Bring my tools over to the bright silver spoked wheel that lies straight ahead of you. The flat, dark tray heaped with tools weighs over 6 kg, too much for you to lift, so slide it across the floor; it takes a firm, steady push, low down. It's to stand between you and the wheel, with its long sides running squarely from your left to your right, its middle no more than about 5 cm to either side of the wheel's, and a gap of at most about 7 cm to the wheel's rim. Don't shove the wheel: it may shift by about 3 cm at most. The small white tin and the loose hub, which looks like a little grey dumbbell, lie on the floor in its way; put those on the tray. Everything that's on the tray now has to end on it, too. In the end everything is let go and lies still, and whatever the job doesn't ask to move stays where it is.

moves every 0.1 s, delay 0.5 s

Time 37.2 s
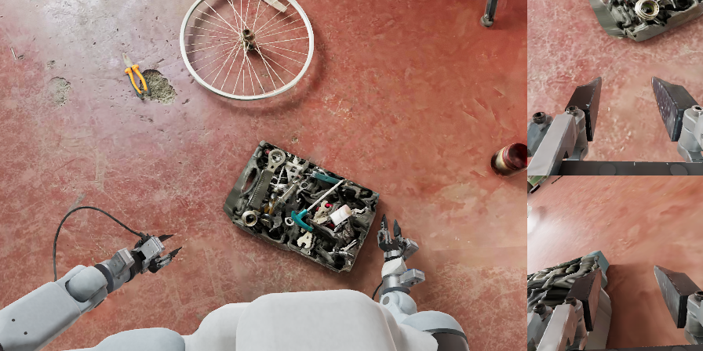C575 R604851309509540591584546472046e602748187 L443811284552575542562501422041e377677213

R495505500498499500500
R495504500
R496503501499498500500
R496503501
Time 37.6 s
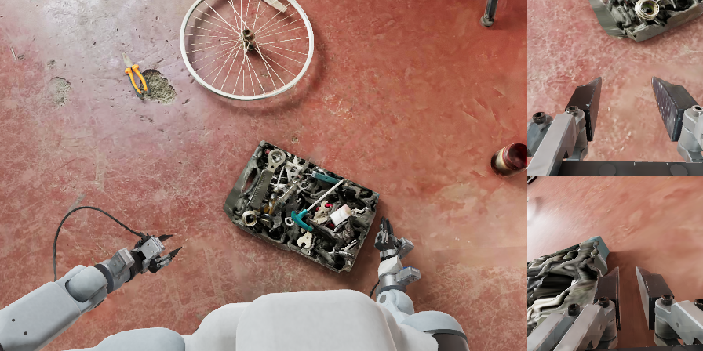C575 R601856310507543590584546472016e600750188 L443811284552575542562501422041e377677213

R497503501
R497503500
R497502500
R498501500
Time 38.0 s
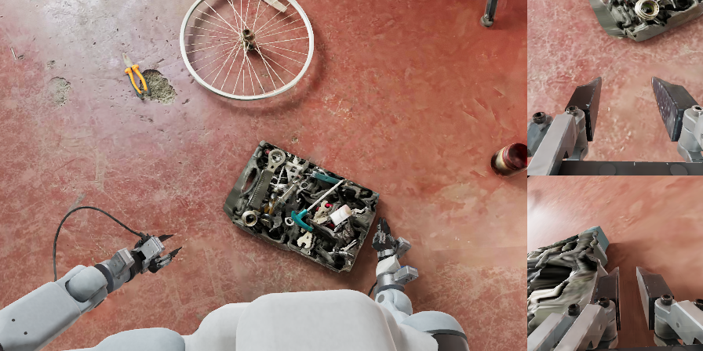C575 R599858309506545589585545472016e600750189 L443811284552575542562501422041e377677213

hold
hold
R485495504500496501500
R471491509501494502500
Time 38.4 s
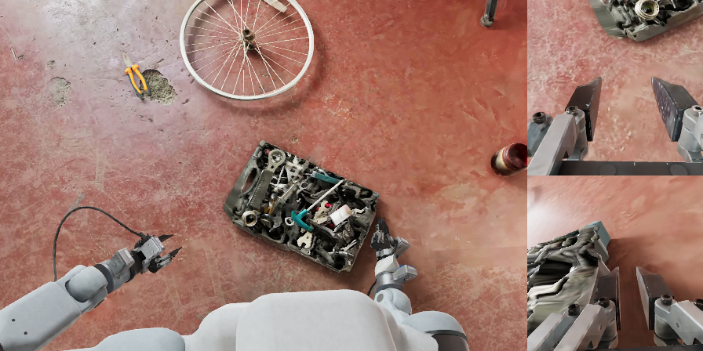C575 R599859310505545589585545472016e600751190 L443811284552575542562501422041e377677213

R477492509502496502500
R473491512503495503500
R466489514503493504500
R464488514504493504500
R460486515504492505500
